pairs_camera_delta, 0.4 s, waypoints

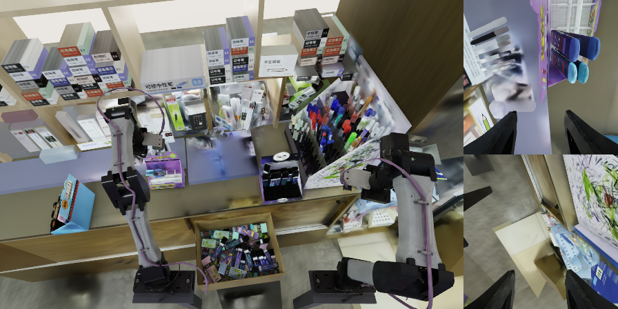R 417 114 795, 7 38 92, 24 -90 35, 40. L -348 -15 1008, -1 45 89, 7 89 -45, 39. Camera 1016, -3 -56 -83

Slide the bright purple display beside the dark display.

R: position x=+0 y=+0 z=+0 rotation rx=+0.1 ry=+0.1 rz=+0.0 grip=-1 | L: position x=+1 y=+31 z=+47 rotation rx=-6.9 ry=+1.3 rz=-1.2 grip=-5
